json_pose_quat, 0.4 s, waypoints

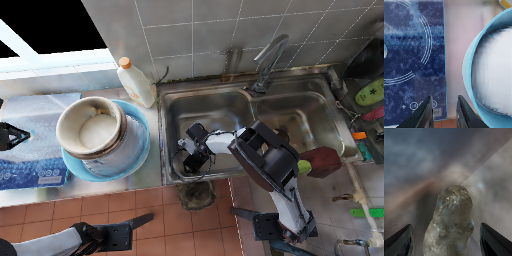R 242 -6 51, -24 42 -87, 67 -58 -46, 68. L 291 454 396, 39 -13 -91, 0 -99 14, 25. Camera 104 -2 859, 36 -2 -93, -6 -100 0
{"right": {"position": [0.242, -0.006, 0.051], "rotation": [0.248, -0.888, -0.387, 0.027], "gripper": 0.068}, "left": {"position": [0.291, 0.454, 0.396], "rotation": [0.071, 0.977, 0.015, 0.201], "gripper": 0.025}}

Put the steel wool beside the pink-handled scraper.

{"right": {"position": [0.242, -0.001, 0.033], "rotation": [0.245, -0.893, -0.377, 0.037], "gripper": 0.069}, "left": {"gripper": 0.026}}
